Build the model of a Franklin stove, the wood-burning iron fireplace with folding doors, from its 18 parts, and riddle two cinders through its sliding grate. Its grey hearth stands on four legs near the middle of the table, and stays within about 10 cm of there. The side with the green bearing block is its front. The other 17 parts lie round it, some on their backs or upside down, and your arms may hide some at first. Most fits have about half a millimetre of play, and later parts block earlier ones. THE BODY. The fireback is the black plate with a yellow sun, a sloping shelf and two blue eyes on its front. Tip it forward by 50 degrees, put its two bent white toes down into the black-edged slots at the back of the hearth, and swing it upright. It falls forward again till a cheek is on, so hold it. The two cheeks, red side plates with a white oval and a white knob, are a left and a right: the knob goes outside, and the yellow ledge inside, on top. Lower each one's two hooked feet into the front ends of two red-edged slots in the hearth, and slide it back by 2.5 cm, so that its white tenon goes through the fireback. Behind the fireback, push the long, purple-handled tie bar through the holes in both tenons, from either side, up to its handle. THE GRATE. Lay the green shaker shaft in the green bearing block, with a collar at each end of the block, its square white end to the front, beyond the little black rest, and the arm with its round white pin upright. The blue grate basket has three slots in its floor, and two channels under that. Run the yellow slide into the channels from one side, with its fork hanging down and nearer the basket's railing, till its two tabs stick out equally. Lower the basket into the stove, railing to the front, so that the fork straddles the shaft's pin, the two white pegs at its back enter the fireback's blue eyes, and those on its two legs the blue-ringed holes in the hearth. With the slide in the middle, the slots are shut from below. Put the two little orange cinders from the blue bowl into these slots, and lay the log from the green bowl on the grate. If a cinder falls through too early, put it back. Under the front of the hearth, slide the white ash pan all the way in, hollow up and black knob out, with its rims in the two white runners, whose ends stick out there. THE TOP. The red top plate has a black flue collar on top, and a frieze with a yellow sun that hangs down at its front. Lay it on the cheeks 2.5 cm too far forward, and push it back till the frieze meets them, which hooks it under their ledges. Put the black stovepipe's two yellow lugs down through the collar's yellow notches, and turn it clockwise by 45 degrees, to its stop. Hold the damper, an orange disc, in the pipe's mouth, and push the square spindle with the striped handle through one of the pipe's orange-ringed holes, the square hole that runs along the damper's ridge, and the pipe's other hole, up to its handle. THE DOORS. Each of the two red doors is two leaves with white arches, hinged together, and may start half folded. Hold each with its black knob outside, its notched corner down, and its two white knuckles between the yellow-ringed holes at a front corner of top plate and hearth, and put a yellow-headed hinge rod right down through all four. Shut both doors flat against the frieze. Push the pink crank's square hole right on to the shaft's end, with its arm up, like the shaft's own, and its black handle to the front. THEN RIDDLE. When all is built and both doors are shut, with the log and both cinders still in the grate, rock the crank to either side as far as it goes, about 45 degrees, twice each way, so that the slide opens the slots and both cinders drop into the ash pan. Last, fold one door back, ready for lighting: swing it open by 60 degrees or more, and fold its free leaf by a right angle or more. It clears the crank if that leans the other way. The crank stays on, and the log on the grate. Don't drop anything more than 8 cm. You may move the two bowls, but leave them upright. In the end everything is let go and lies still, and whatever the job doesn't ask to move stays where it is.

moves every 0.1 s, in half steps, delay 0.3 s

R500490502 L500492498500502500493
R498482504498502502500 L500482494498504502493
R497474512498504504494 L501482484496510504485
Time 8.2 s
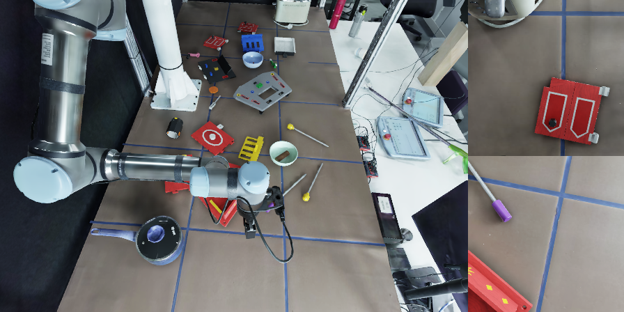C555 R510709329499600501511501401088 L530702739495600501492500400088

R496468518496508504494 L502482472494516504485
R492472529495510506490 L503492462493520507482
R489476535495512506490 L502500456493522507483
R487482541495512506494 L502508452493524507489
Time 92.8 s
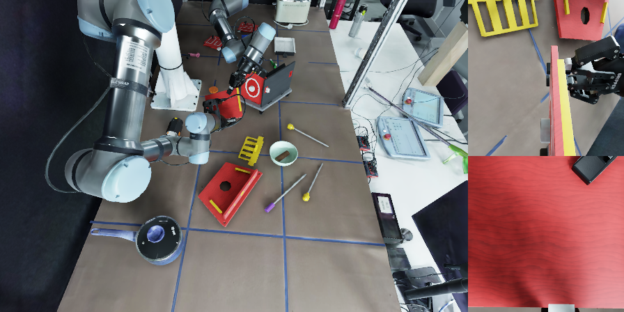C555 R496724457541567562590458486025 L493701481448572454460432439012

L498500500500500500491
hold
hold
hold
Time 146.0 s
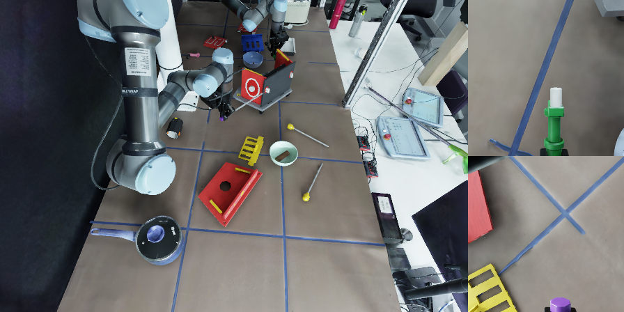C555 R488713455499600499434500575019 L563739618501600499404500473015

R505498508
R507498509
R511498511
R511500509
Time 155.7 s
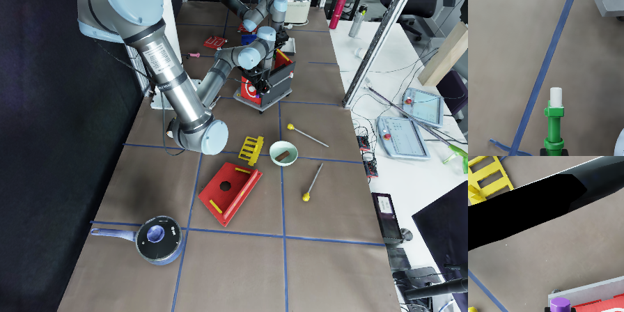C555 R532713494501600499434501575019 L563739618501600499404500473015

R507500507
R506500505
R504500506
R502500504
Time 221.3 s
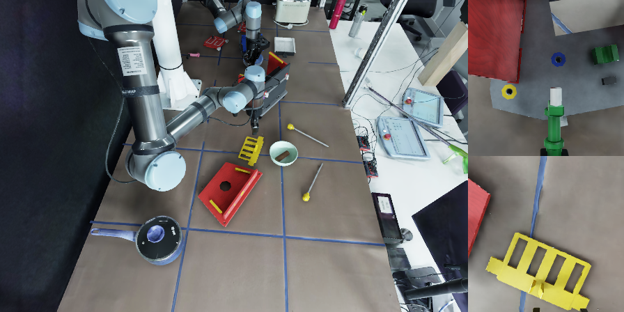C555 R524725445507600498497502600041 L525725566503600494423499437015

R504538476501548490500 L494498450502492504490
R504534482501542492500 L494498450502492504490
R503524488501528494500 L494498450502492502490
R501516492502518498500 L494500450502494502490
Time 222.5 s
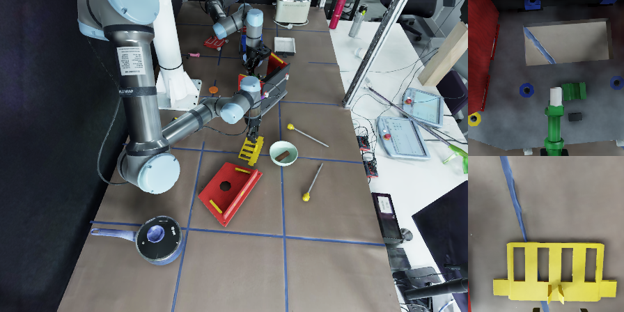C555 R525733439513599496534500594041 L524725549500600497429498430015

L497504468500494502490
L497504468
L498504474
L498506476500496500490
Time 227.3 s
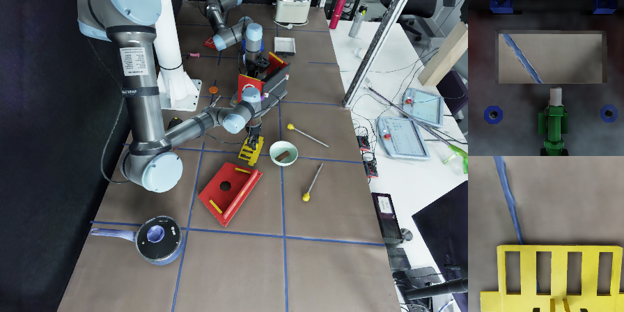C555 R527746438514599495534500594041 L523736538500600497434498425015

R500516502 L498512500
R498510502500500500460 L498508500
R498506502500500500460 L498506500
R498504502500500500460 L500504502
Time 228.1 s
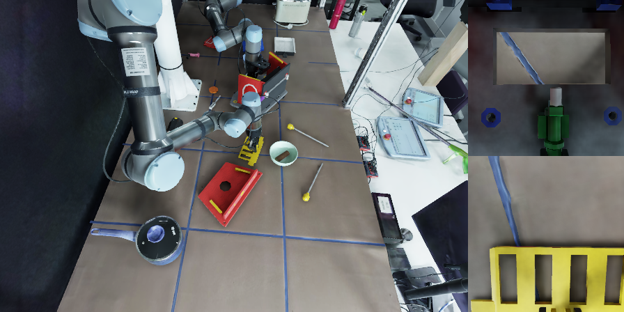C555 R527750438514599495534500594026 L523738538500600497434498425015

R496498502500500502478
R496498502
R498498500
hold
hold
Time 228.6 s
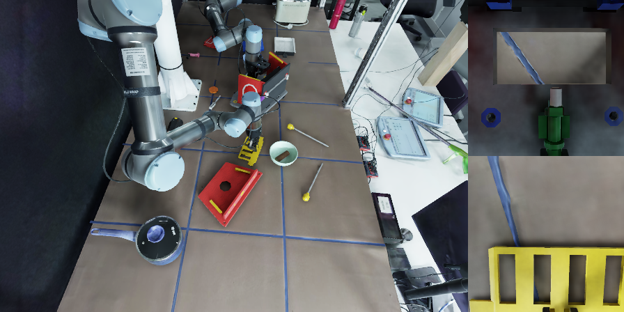C555 R527750438513599495534500594022 L523738538500600497434498425015

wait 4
R500490500
R500482500
R500474500
R500468500
R500466500
R500468500
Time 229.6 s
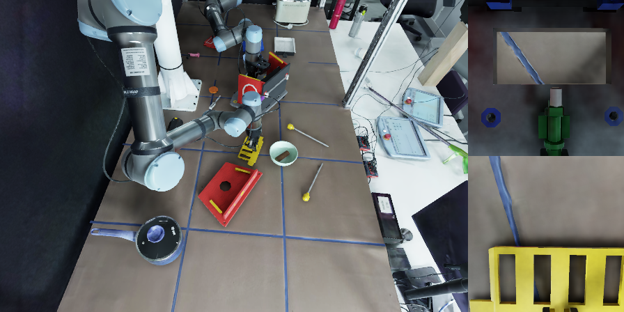C555 R527749438513599495534500594022 L523738538500600497434498425015

R500470500
R500472502
R500474502
R500476502
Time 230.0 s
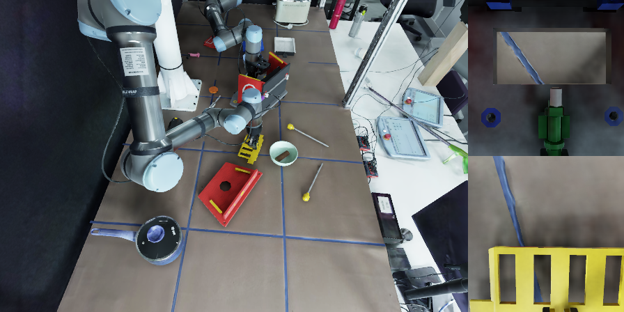C555 R527746438513599495534500594022 L523738538500600497434498425015

R500480500
R500482500
R500484500
R500484500
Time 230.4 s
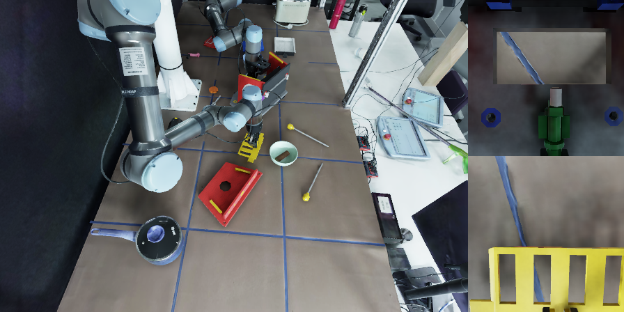C555 R527742438513599495534500594022 L523738538500600497434498425015

R500486500
R502488500
R502490500
R502490500
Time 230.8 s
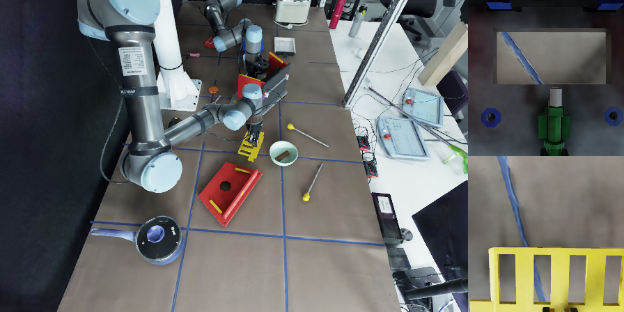C555 R527740438513599495534500594022 L523738538500600497434498425015

R500490500
R500490502
R500492502
R500494500
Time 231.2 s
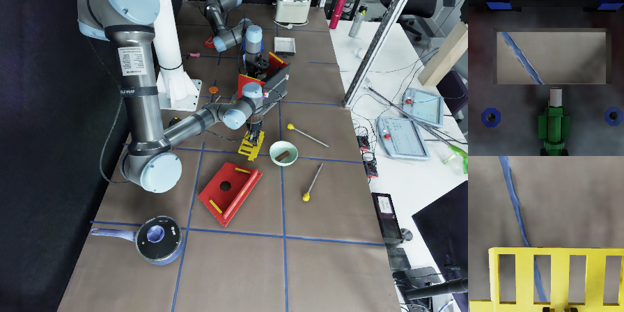C555 R527739438513599495534500594022 L523738538500600497434498425015

R500494500
R500494500
R500492500
R500492500
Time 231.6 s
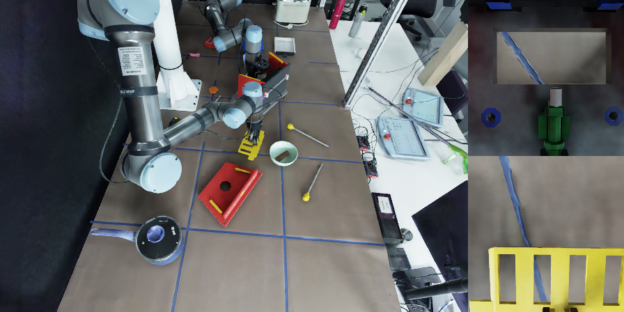C555 R527738438513599495534500594022 L523738538500600497434498425015

R500492500
R500492500
R500494500
hold
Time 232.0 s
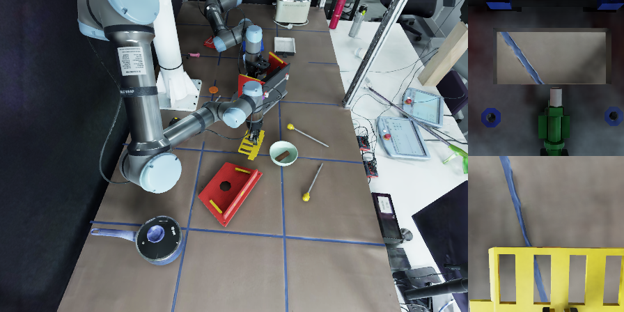C555 R527737438513599495534500594022 L523738538500600497434498425015

hold
hold
hold
hold
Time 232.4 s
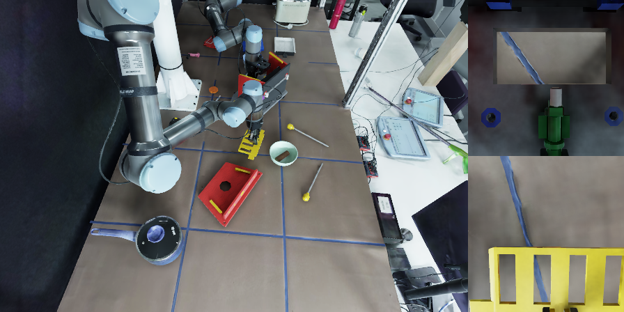C555 R527736438513599495534500594022 L523738538500600497434498425015

L498500500500500500519
L498500500500500500519
L498500500500500500519
L498500500500500500519
L500500500500500500512
hold
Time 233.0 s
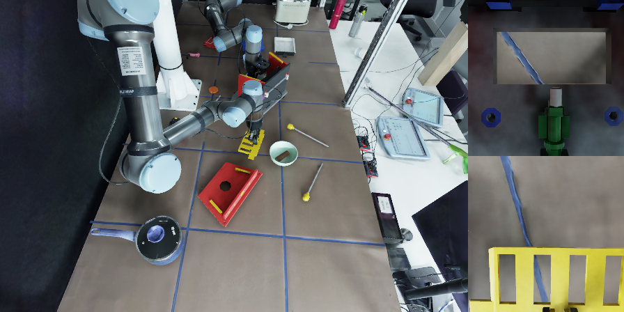C555 R527736438513599495534500594022 L523738538500600497434498425018

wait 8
L502486500
L500474500
L500462500
L502460500
L502456500
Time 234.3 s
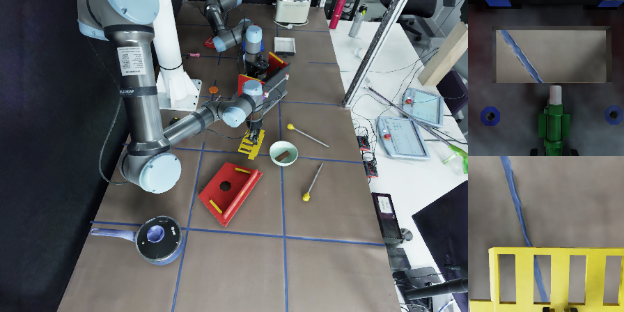C555 R527736438513599496534500594022 L523738539500600497434498425033

L502454500
L502452500502498500500
L500450502
L501452508502494500500
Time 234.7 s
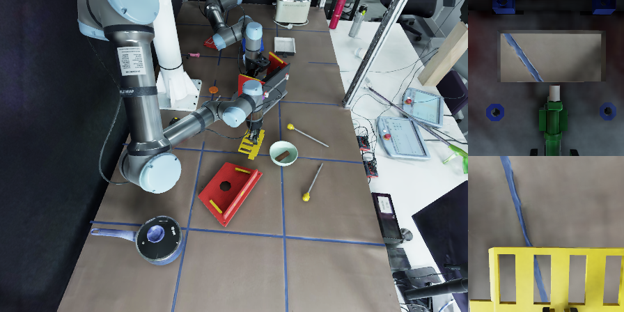C555 R527736438513599496534500594022 L523734539500600497434498425033

L501456516504492500500
L502462526504488500500
L503468534504486498500
L503474540504486498500
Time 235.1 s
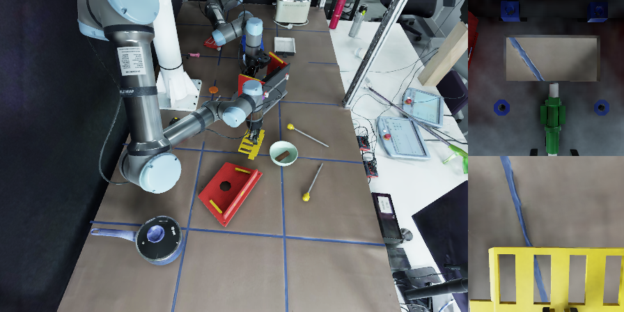C555 R527736438513599496534500594022 L523728539500600498435499424033

L504480546504486498500
L504484548504486498500
L504488550504486500500
L504490552502486500500
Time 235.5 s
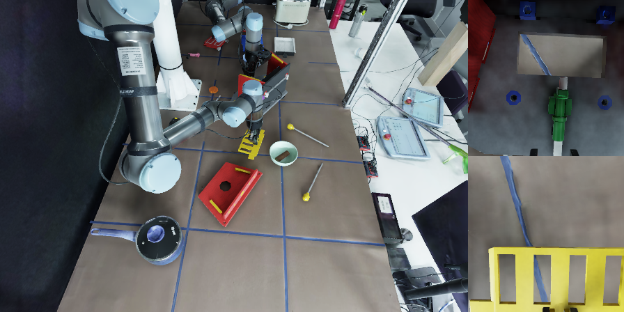C555 R527736438513599496534500594022 L523724542500600500439500421033

L504492552502488500500
L504494552502488500500
L504494552502488498500
L504494554502488498500
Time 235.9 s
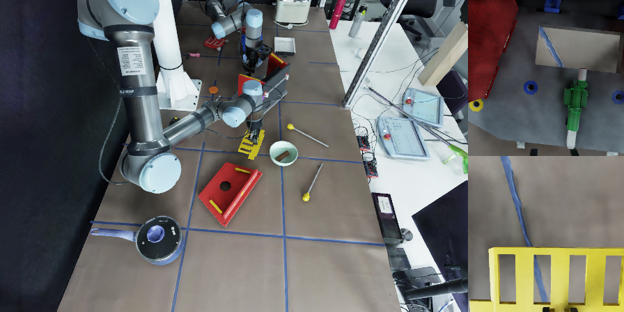C555 R527736438513599495534500594022 L523722548501600501444501417033

L504494552502488498500
L504494552504490498500
L504494552504490498500
L504496552504492498500
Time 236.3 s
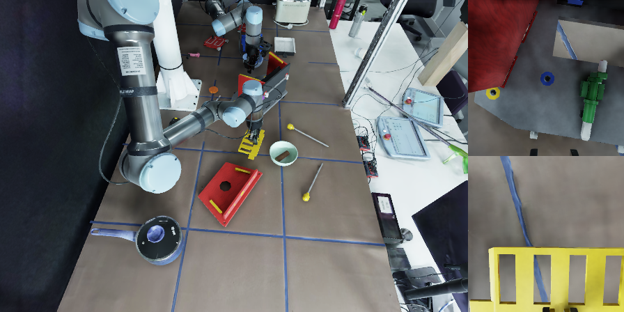C555 R527736438513599495534500594022 L523722554501600502448502415033

L504496552502492498500
L504496552502492496500
L504496554502492496500
L504496554502492496500
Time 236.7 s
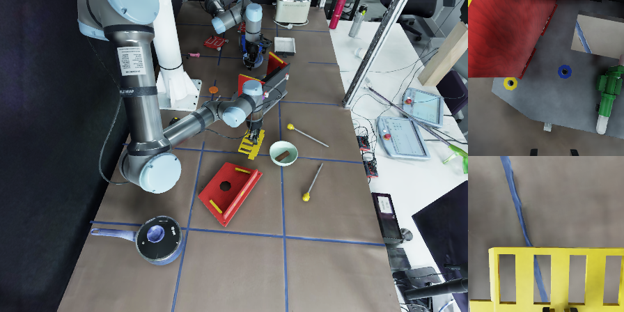C555 R527736438513599495534500594022 L524721560502600503451504413033

L504496552502492496500
L504496550504494496500
L504496550504494496500
L502496552504494496500
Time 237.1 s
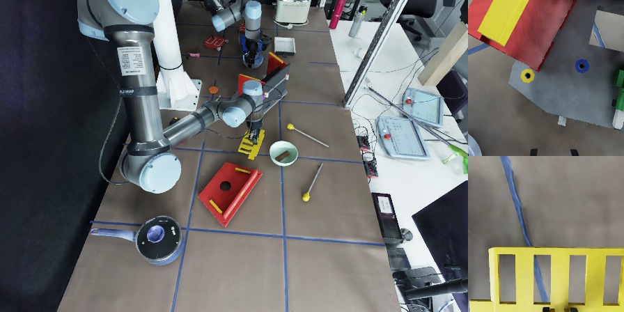C555 R527736438513599495534500594022 L524721566503600504454505411033

L502498552504494496500
L502498554504494496500
L504498554504496496500
L504496554504496496500
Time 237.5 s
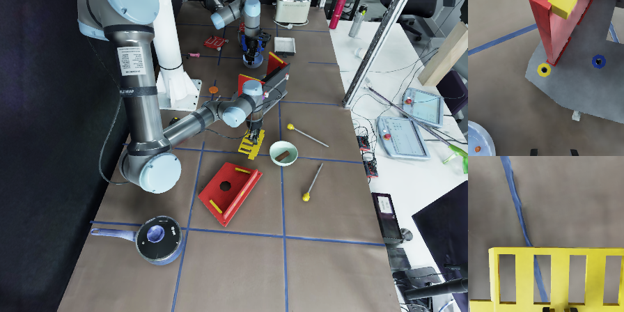C555 R527736438513599495534500594022 L524720571505600505456507410033

L504496552504496496500
L504496552504496496500
L504496550504496496500
L504496552503496494500
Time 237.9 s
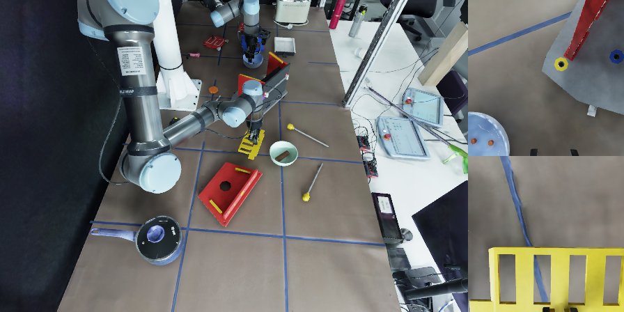C555 R527736438513599495534500594022 L525720577506600507458509409033

L504496552503496494500
L504496552503496494500
L504496552503496494500
L504494552503496494500
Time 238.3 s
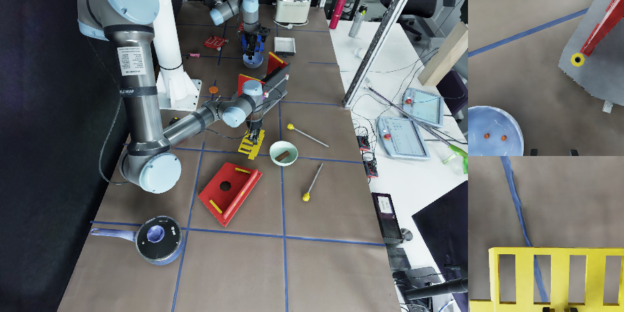C555 R527736438513599495534500594022 L525720582508599508460510409033

L504494550504496496500
L504494550504496496500
L504496550506496496500
L502496552506496496500
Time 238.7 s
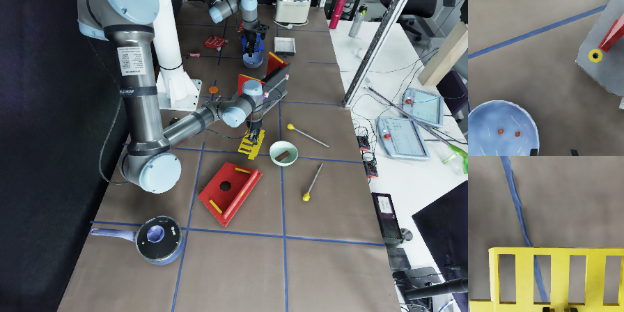C555 R527736438513599495534500594022 L525719589510599510462513409033

L502496552506494496500
L502496552506494496500
L504494552504494496500
L504494552504494496500
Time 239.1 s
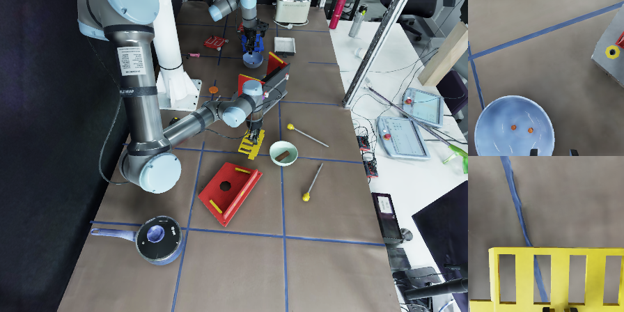C555 R527736438513599495534500594022 L526719595512599512463515408033

L504494552504496496500
L504494550504496496500
L504496550504494498500
L504496550504494498500
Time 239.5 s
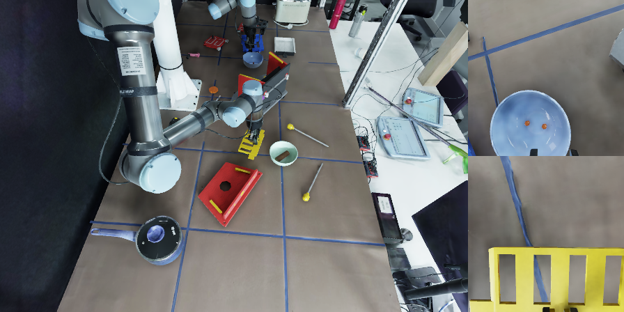C555 R527736438513599495534500594022 L526718601513598514466518408033

L504496552504492498500
L504496552504492498500
L504494552506492498500
L504494552506492498500
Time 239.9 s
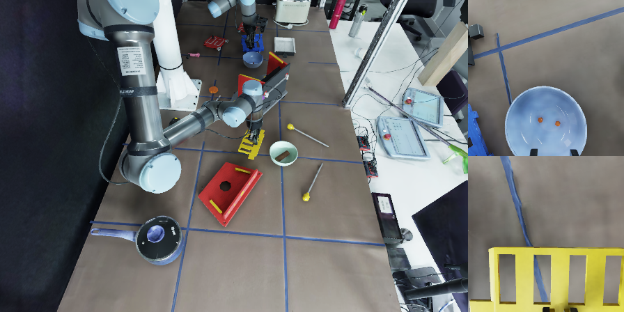C555 R527736438513599495534500594022 L526718607514598516468520407033

L504494550506492498500
L504496550504492500500
L504496550504492500500
L504496552504490502500
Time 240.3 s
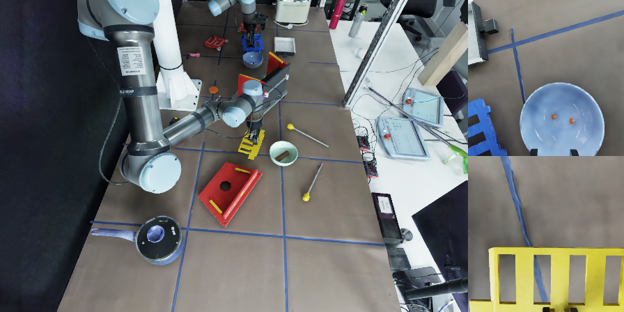C555 R527736438513599495534500594022 L527717612514597518471521407033

L502496552504490502500
L502496552504490502500
L502496552504490502500
L502496552504490502500
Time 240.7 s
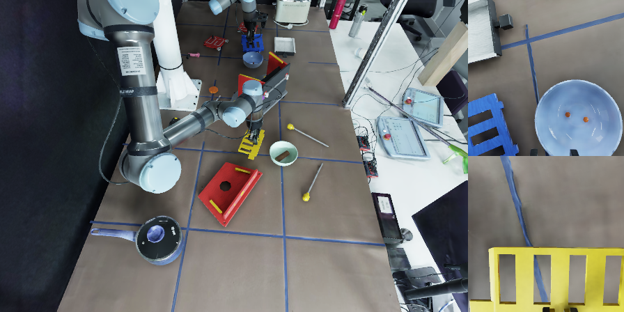C555 R527736438513599495534500594022 L527717619514597520475524406033

L502496550504490502500
L504498550504488502500
L504498550502488502500
L504500552502486502500
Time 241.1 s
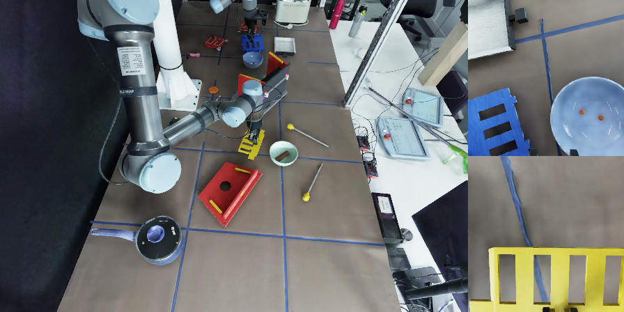C555 R527736438513599495534500594022 L528716625512597523478525406033

L504500552502486504500
L504500552502486504500
L504500552504488504500
L504500554504488504500
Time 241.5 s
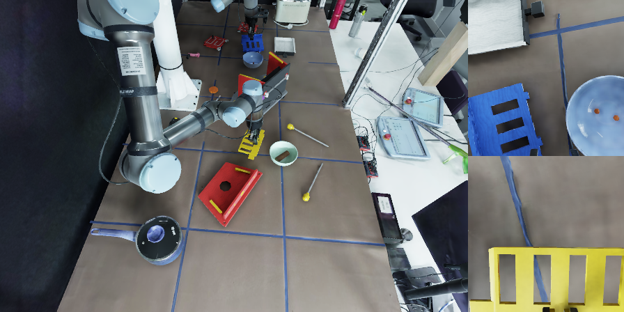C555 R527736438513599495534500594022 L528716630510596525483526405033

L504500552504488504500
L504502552504486504500
L504504552504486504500
L504504554504486504500
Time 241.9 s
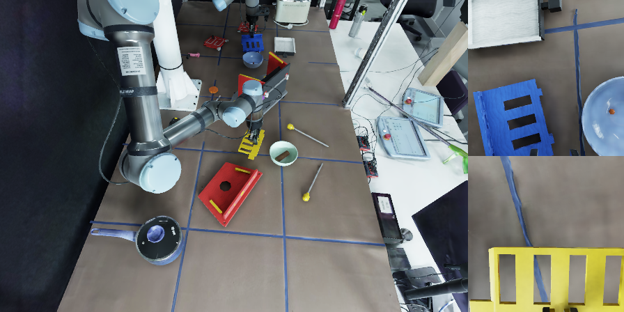C555 R527736438513599495534500594022 L529716636508596526487527405033

L504504554504486504500
L504504554504486504500
L504504554504486504500
L504506554504486504500
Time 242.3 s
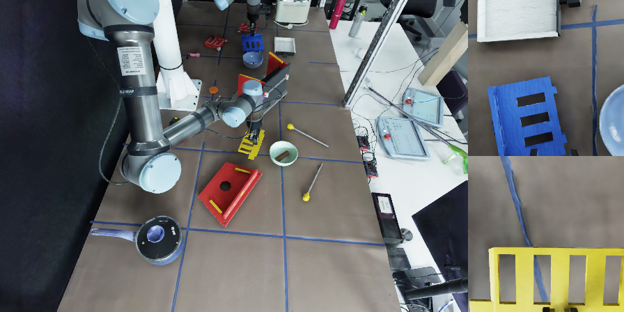C555 R527736438513599495534500594022 L529716642505596528492528404033

L504506552504486504500
L504506550502486504500
L504508548502488504500
L504508544502488502500
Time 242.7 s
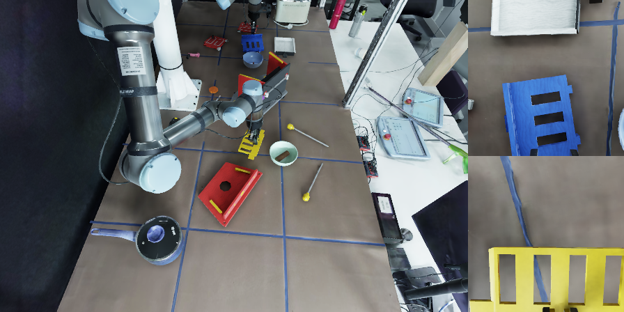C555 R527736438513599495534500594022 L530716648502596530497530405033

L503508542502490502500
L503508538502490502500
L503508534504492502500
L503506532502492502500
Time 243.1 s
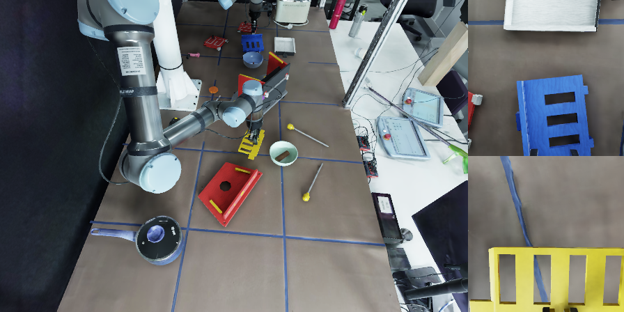C555 R527736438513599495534500594022 L530717653499595531502531405033

L502506528502494502500
L502506526502494502500
L502506524502494502500
L502504520
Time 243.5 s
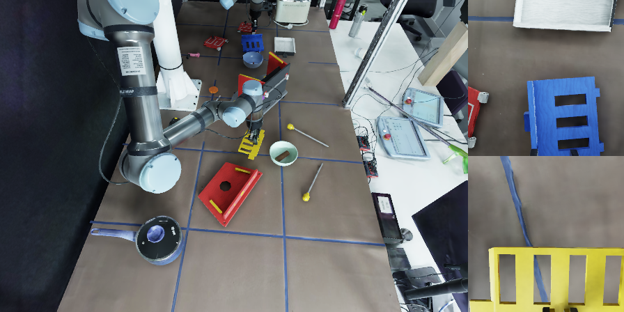C555 R527736438513599495534500594022 L531718657498595531505532405033

L501504518
L501504516502496500500
L501506516
L501506514502496500500
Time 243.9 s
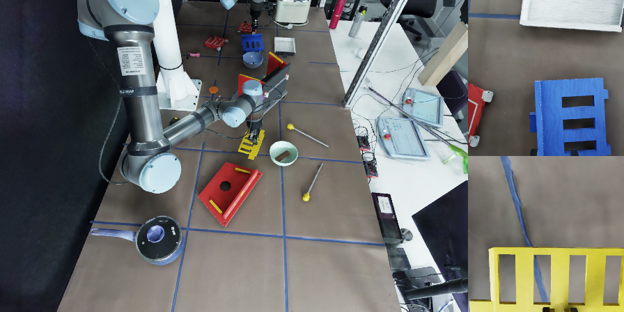C555 R527736438513599495534500594022 L531719660496595532506532406033

L501506514
L501504514
L501504514502496500500
L501504512
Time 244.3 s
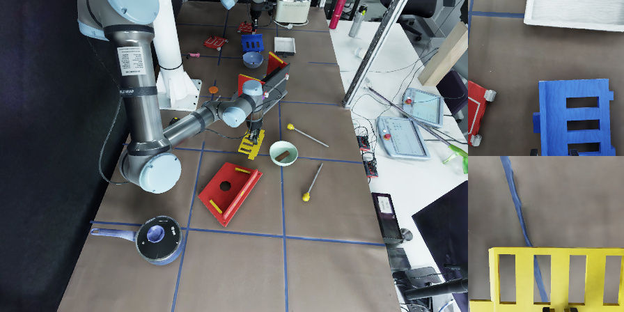C555 R527736438513599495534500594022 L531719661496595532508533406033

L501504512
L501504510
L501504510
L501504508502496500500
